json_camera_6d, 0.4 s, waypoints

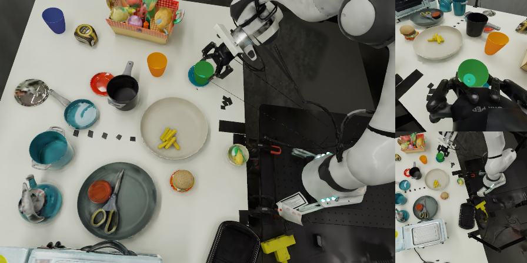R 24 -234 1078, -73 55 40, -49 -83 26, 75. Camera 963, 15 -37 -92
{"arm": {"position": [0.024, -0.234, 1.078], "rotation": [-0.476, 0.011, -0.879, -0.491, -0.833, 0.255], "gripper": 0.075}}

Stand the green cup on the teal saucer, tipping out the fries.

{"arm": {"position": [0.025, -0.236, 1.077], "rotation": [-0.483, 0.005, -0.876, -0.479, -0.839, 0.260], "gripper": 0.035}}
